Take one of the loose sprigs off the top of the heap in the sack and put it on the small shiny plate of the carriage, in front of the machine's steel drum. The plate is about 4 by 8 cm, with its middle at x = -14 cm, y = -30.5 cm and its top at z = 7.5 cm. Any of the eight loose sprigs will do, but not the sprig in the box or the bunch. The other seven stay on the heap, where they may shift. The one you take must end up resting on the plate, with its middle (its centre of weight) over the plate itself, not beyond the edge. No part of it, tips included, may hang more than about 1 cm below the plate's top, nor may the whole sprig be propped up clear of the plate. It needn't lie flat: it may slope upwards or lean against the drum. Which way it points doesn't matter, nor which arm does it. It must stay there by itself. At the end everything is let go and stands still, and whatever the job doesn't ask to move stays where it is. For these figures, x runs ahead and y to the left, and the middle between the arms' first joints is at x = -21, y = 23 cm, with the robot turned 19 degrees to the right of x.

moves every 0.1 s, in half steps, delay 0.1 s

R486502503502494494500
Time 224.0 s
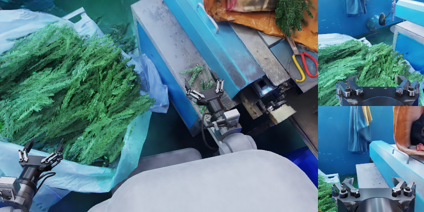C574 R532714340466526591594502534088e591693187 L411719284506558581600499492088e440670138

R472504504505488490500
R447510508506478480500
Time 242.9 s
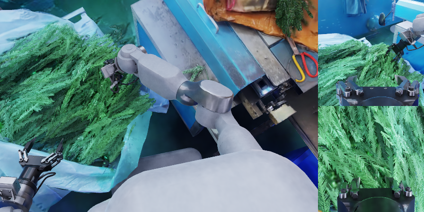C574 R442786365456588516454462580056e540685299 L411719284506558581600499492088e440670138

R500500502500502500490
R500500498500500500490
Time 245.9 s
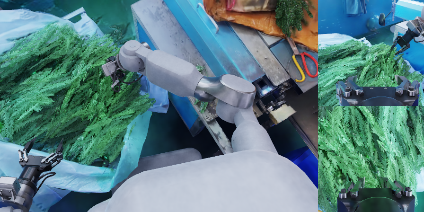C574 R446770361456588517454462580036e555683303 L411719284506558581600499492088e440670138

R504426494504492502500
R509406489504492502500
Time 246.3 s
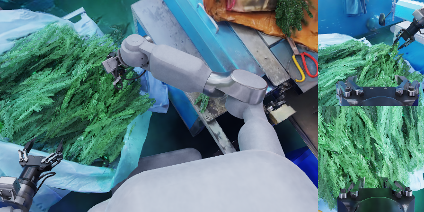C574 R449756359456588517451461578036e563678306 L411719284506558581600499492088e440670138

R548380448504490502500
R557388438504490502500
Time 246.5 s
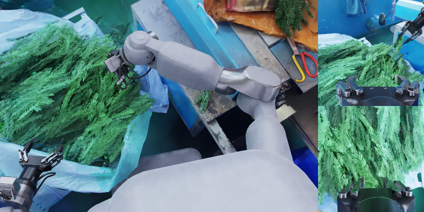C574 R454745355456588517449460576035e571675307 L411719284506558581600499492088e440670138

R572406429504492502500
R578414426504494502500
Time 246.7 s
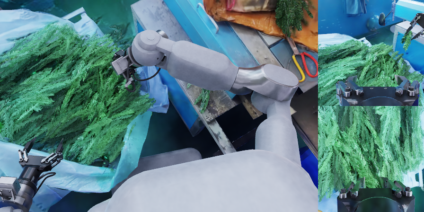C574 R463732348455588516447459574035e583671306 L411719284506558581600499492088e440670138

R588430423
R592438421500496502500e600486450
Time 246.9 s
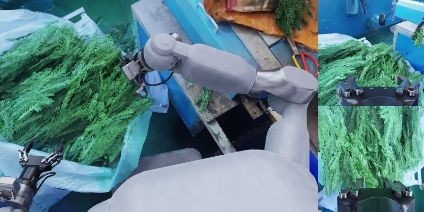C574 R470727342455588517446458573035e591669303 L411719284506558581600499492088e440670138

R600450424e601486440
R602454428
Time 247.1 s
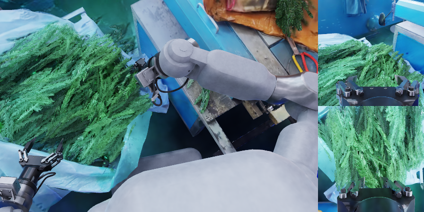C574 R481722335455588516446459573035e601666298 L411719284506558581600499492088e440670138

R608462428498500500500
R610466428496502500500
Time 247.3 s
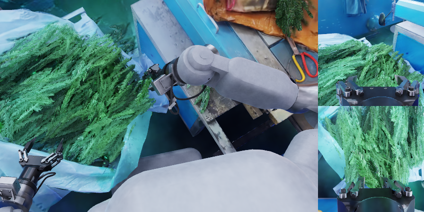C574 R492718328455588515446459574035e612663291 L411719284506558581600499492088e440670138

R613472435496504498500
R617476439496504498505
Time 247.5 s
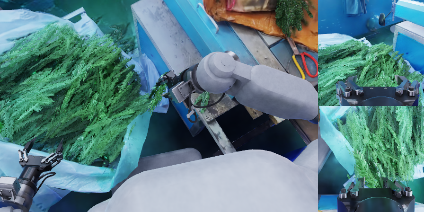C574 R504715321455588514447461575035e623657282 L411719284506558581600499492088e440670138

R619480445494506498500
R624486450494508498500
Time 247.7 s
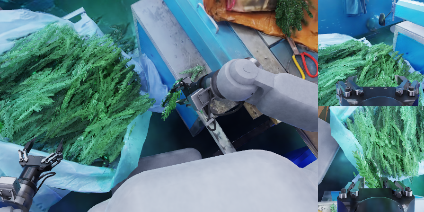C574 R519712314456589513448464578035e634644267 L411719284506558581600499492088e440670138

R626490454494510498500
R630494456492510495500
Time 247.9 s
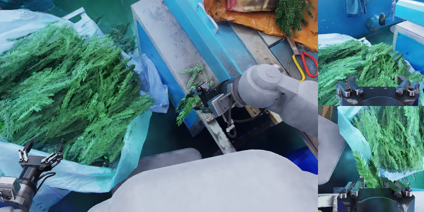C574 R528711310457589512450465579035e639633257 L411719284506558581600499492088e440670138

R631498464490512495500
R635502468490514495500e474344400
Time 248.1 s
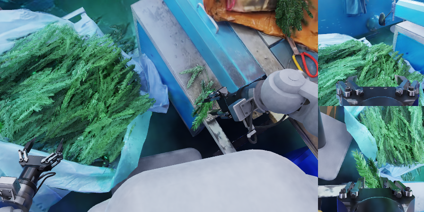C574 R541710306458590511453468582035e641616244 L411719284506558581600499492088e440670138

R638506477488516495500e464366421
R642510479487518493500
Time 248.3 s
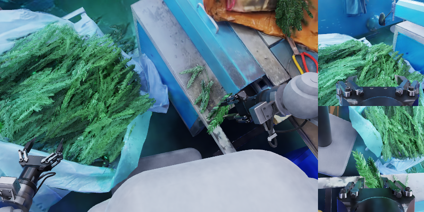C574 R554710302459591510456471585035e639602234 L411719284506558581600499492088e440670138

R643514491487520493500
R643516497486520495500
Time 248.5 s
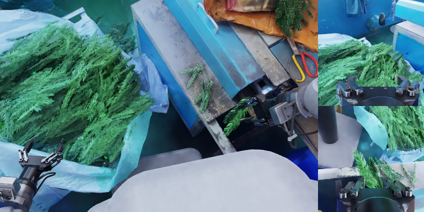C574 R568711300461592508461476589035e635593229 L411719284506558581600499492088e440670138

R642524507486520495500
R643528515485522493500
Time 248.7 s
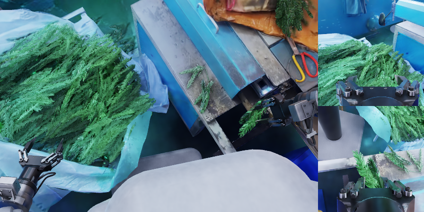C574 R581713300463593506466481592034e633590227 L411719284506558581600499492088e440670138

R629534524485522493500e505504537
R614538529487522493500e511516545
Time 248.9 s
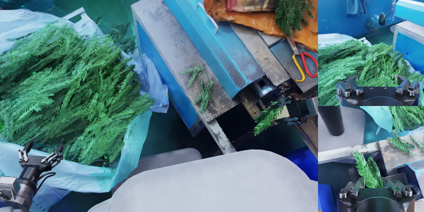C574 R595715301465594503473487595034e634590229 L411719284506558581600499492088e440670138

R588542529490516495500
R568544531494510498500
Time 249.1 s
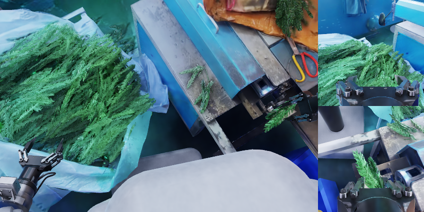C574 R605719304467595501479492598034e635591233 L411719284506558581600499492088e440670138

R542544525
R531540520
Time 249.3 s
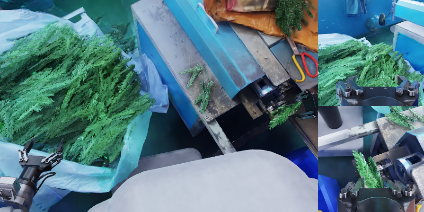C574 R610724307468595500482494598034e636595236 L411719284506558581600499492088e440670138

R517532513
R510526507
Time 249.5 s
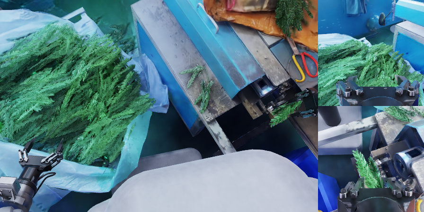C574 R612727308468595500483494598034e637598238 L411719284506558581600499492088e440670138

R504518504
R504514502
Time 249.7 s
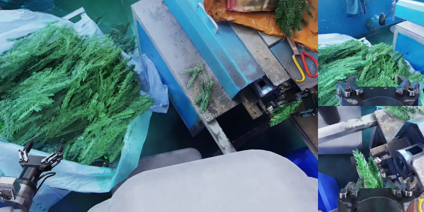C574 R613730309468595500483494598034e638600239 L411719284506558581600499492088e440670138

R504510500
R502506500
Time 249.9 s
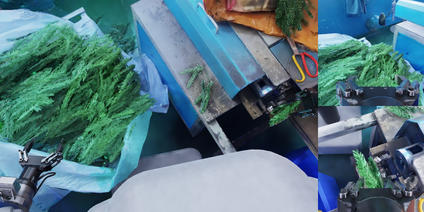C574 R613731309468595500483494598034e638601240 L411719284506558581600499492088e440670138

hold
hold
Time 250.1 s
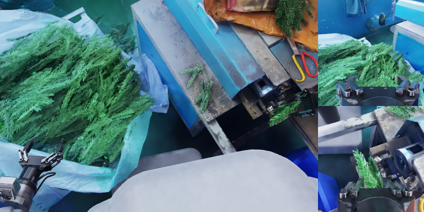C574 R613731309468595500483494598034e638601240 L411719284506558581600499492088e440670138

hold
R504504496
R504508494
R505510492
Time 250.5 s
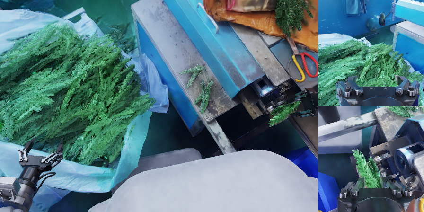C574 R613731309468595500483494598034e638601240 L411719284506558581600499492088e440670138

R505512492
R502514494500500500505
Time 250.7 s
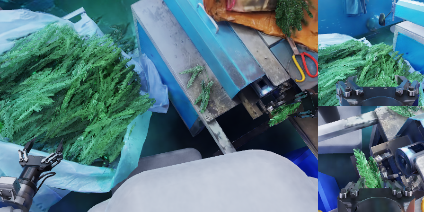C574 R614732309468595501483494598033e638601240 L411719284506558581600499492088e440670138

R502514496
R500500500
